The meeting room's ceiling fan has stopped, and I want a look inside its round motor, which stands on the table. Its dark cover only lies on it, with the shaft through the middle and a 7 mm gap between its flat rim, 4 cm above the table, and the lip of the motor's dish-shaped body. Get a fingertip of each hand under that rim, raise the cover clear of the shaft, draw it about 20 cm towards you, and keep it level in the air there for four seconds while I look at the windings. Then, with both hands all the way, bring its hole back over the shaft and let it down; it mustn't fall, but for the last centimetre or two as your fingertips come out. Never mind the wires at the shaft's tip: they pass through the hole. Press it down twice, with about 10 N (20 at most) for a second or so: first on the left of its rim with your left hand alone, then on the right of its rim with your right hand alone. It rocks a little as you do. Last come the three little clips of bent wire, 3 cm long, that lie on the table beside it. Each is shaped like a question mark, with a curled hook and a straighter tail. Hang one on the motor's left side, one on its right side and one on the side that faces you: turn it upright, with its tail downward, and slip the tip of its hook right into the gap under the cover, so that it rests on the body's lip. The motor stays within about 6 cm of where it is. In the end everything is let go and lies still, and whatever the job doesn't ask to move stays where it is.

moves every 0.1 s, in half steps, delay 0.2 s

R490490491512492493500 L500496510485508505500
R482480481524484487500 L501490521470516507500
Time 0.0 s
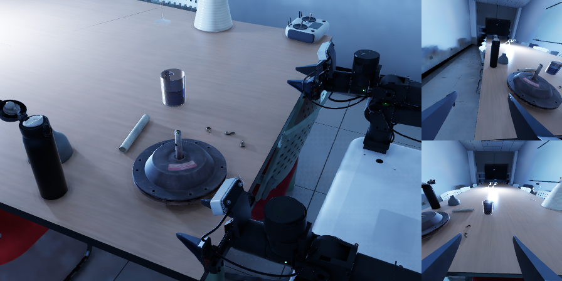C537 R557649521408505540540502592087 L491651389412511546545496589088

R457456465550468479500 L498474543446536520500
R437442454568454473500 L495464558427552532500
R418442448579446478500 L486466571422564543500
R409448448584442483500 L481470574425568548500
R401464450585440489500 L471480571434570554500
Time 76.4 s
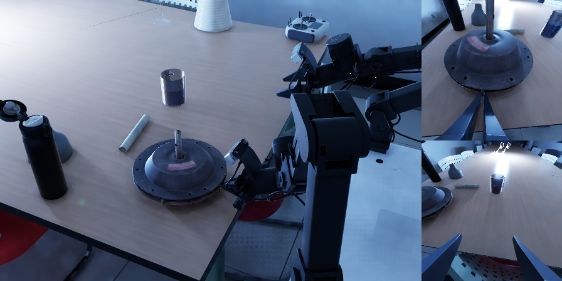C537 R550657517414543528531499595086 L507679441423549541547501588005

L500502508
L502500509
L502500509
L502502509
L502502509
L500500508
L503500507
L503502507
L503500507501502496523
L503500507501502496523
L503502505501502496516
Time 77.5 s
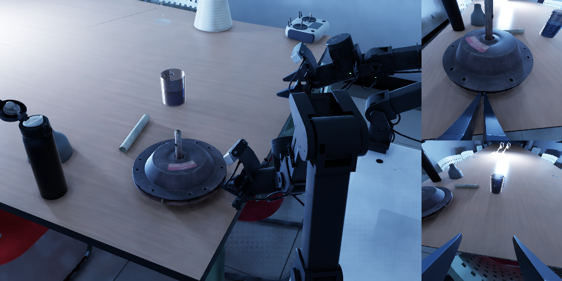C537 R550657517414543528531499595086 L507679441423548541548502588008

hold
hold
hold
hold
hold
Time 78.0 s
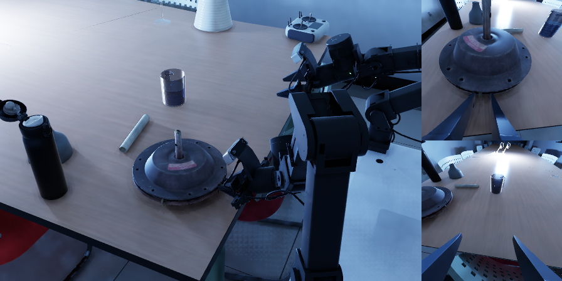C537 R550657517414543528531499595086 L507679442424549542548501587026

hold
L509498496
L519500490
L529496480
L535492473
L544482469500498502506
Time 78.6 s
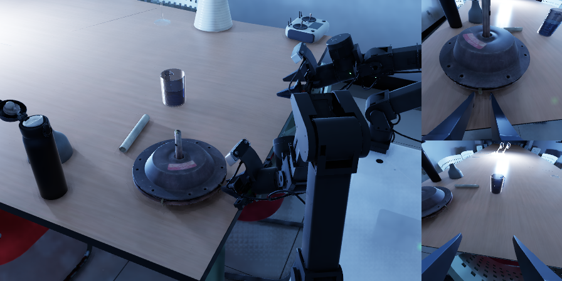C537 R550657517414543528531499595086 L509680441425550542549500587026

L551476465500498502506
L545462465500496502534
L537450466497496503532
L525450473499496504537
L518460477497496503522
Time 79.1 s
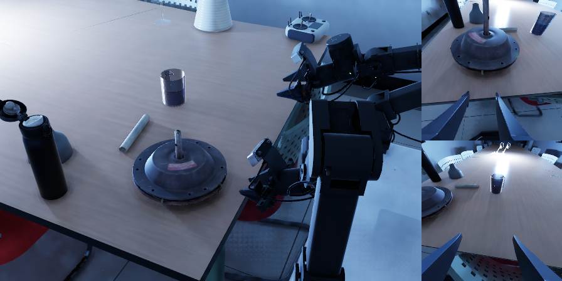C537 R550657517414543528531499595086 L521673435425550544550499587052

L510474484497496503516
L505480489499496504507
L499488494
L497492497
L496494499
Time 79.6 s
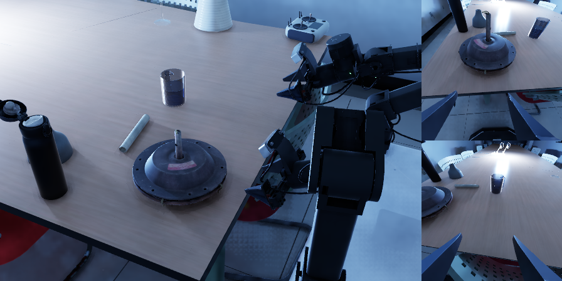C537 R550657517414543528531499595086 L525666432425550542549500587086

L498494500
L498494500
L496494499
L498496500
hold
hold
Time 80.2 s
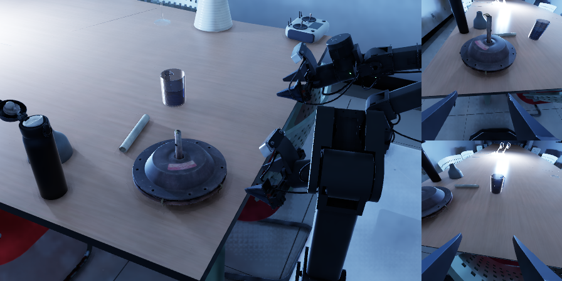C537 R550657517414543528531499595086 L525666432424549542548500588086

hold
hold
hold
hold
hold
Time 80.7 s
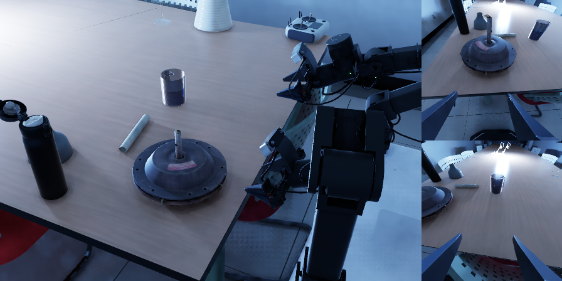C537 R550657517414543528531499595086 L525665432423549542548501588086

hold
hold
hold
hold
hold
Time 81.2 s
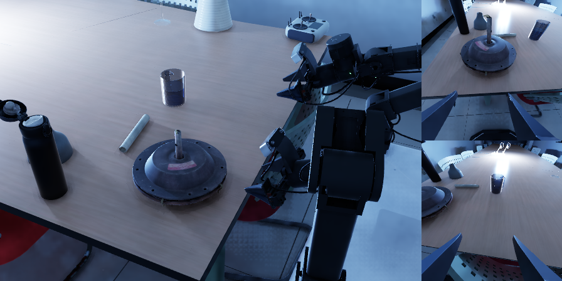C537 R550657517414543528531499595086 L525665432423549542548501588086

hold
hold
hold
hold
hold
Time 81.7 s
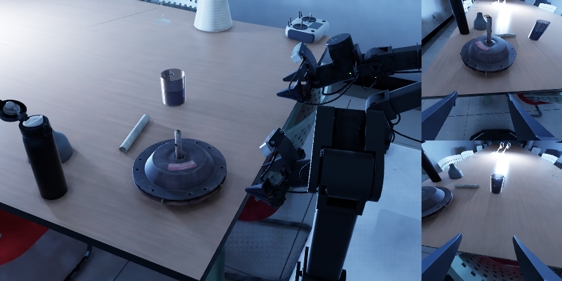C537 R550657517414543528531499595086 L525665432423549542548501588086

done
